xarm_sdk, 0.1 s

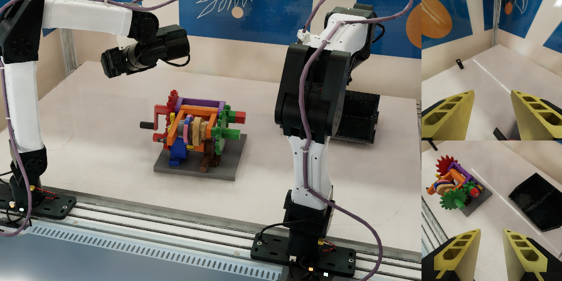R 270 -254 230, 44 50 -75, 75 -67 -1, 33. L 314 196 228, 64 62 -44, 72 -69 7, 56. Camera -816 -344 756, 82 23 -52, 27 -96 0
right.set_servo_cartesian([270.4, -253.6, 230.2, -179.4, -41.7, 47.9])
right.set_gripper_position(305)
left.set_servo_cartesian([313.8, 196.5, 227.7, 171.5, -63.3, 53.5])
left.set_gripper_position(508)

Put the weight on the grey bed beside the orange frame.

right.set_servo_cartesian([270.4, -253.5, 230.3, -179.3, -41.7, 47.9])
right.set_gripper_position(309)
left.set_servo_cartesian([330.2, 225.6, 202.2, 178.4, -60.8, 53.1])
left.set_gripper_position(510)
